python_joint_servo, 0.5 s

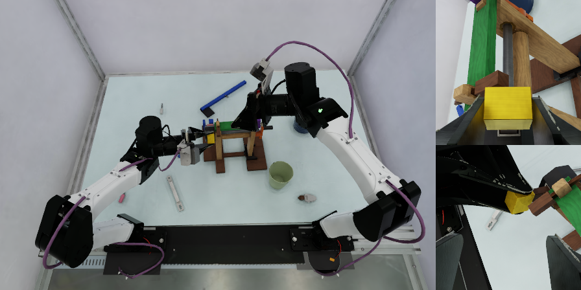R joints 26 80 81 -31 -45 9, 271 -36 320, 25 91 -34, 79 -39 -47, 58. L joints -25 67 36 19 54 56, 264 49 225, 18 -98 -12, -71 -4 -71, 30. Camera -185 7 961, 50 2 -87, 0 -100 -3
right.servo_j([0.455, 1.389, 1.410, -0.533, -0.784, 0.152])
right.gripper.move(0.058)
left.servo_j([-0.439, 1.178, 0.627, 0.334, 0.934, 0.973])
left.gripper.move(0.030)

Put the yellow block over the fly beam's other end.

right.gripper.move(0.060)
left.servo_j([-0.441, 1.177, 0.624, 0.332, 0.923, 0.973])
left.gripper.move(0.045)
